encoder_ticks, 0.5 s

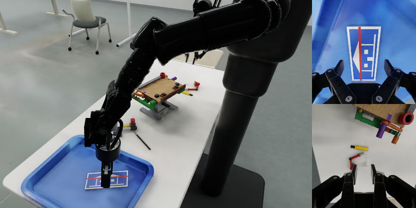R joints 104 -12 -39 106 -91 37 -2, 286 -129 205, 14 -5 -99, 98 13 14, 32. L joints -63 30 69 -43 0 -24 -8, 295 506 31, 11 8 -99, -59 81 0, 85. Camera -76 807 677, 41 -69 -60, -86 -52 1
3233,1908,1599,3249,1007,2470,2031,32,1329,2384,2830,1560,2046,1780,1958,85

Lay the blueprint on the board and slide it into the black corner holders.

3233,1908,1599,3249,1007,2470,2031,32,1382,2358,2818,1637,2032,1753,1954,86
